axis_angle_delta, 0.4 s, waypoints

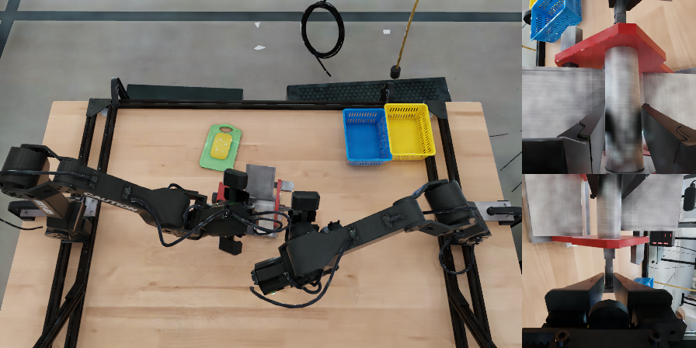R 17 -65 120, 78 9 -62, 62 -7 78, 10. L 31 30 119, 46 -58 -67, -79 9 -61, 25. Camera -297 2 1028, 41 1 -91, 1 -100 -1

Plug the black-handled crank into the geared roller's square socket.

right position: 0.0 0.6 0.1; rotation: 0.61 -0.50 0.61 0.4; gripper: 0.0
left position: -0.1 0.0 0.0; rotation: -0.68 0.72 -0.17 0.3; gripper: 0.0
